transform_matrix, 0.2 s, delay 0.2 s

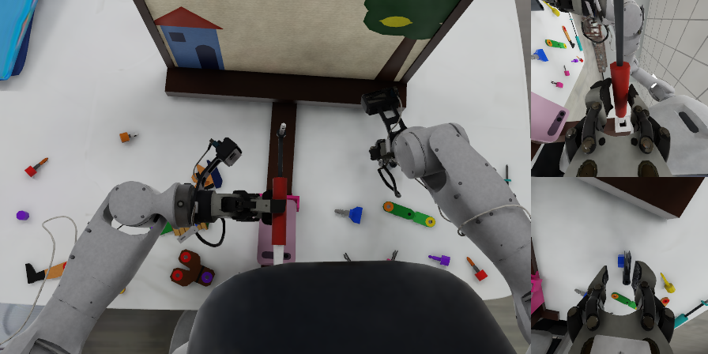R 434 -221 55, 25 9 -97, 30 -95 -1, 44. L 284 8 246, 0 -100 8, 0 8 100, 25. Camera 193 31 1072, 17 0 -99, 1 -100 0
right matrix: 0.923 0.297 0.245 0.434 0.283 -0.955 0.091 -0.221 0.261 -0.015 -0.965 0.055; gripper: 0.044
left matrix: 1.000 -0.003 0.004 0.284 0.004 0.084 -0.996 0.008 0.003 0.996 0.084 0.246; gripper: 0.025

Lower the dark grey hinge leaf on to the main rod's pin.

right matrix: 0.925 0.285 0.251 0.436 0.275 -0.958 0.077 -0.227 0.263 -0.002 -0.965 0.056; gripper: 0.043
left matrix: 1.000 -0.004 0.004 0.283 0.004 0.083 -0.997 0.008 0.004 0.997 0.083 0.246; gripper: 0.000
